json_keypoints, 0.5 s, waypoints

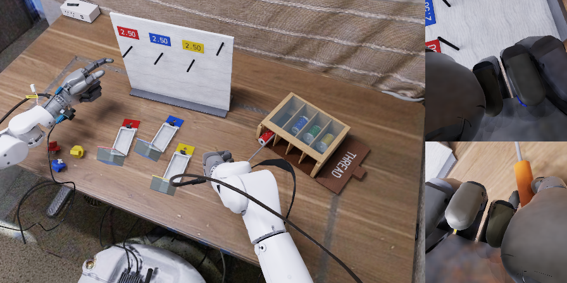R 522 -244 56, 54 -44 -72, -33 -90 29, 18, tips -12 -153 232, -9 -175 232, 4 -138 136, 28 -137 128, 37 -151 114. L 664 208 173, 40 -90 16, 84 29 -47, 95, tips -67 117 222, -70 226 219, -24 140 125, -1 144 121, 16 150 113. Camera 84 -330 901, 52 18 -84, 33 -94 0
{"right": {"points": [457.5, -191.6, 142.6, 528.6, -226.7, 50.5, 515.7, -261.2, 61.8], "thumb": [-11.9, -153.1, 232.3], "index": [-8.7, -175.3, 232.0], "middle": [3.6, -138.4, 135.9], "ring": [28.3, -136.7, 127.7], "little": [36.5, -150.9, 113.9]}, "left": {"points": [615.7, 316.6, 153.6, 712.0, 225.0, 146.3, 615.7, 191.8, 199.8], "thumb": [-67.5, 117.3, 221.6], "index": [-70.0, 226.4, 219.2], "middle": [-24.3, 140.5, 124.6], "ring": [-0.7, 144.1, 121.2], "little": [16.1, 150.4, 113.2]}}

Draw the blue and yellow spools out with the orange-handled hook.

{"right": {"points": [409.4, -175.3, 137.3, 477.0, -218.7, 47.5, 470.4, -236.6, 53.5], "thumb": [-11.9, -153.1, 232.4], "index": [-8.8, -175.4, 232.1]}}
